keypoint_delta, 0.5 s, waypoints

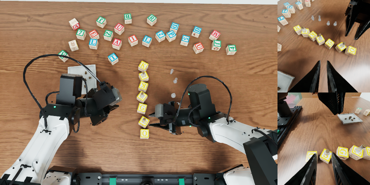R 60 796 186, -91 42 1, 0 -2 100, 31. L -69 767 231, 68 67 29, 41 -2 -91, 16. Camera 877, 2 94 34, 100 -2 0

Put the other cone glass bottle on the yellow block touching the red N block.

R577493550496500519511503532 L493499575390571499347571470
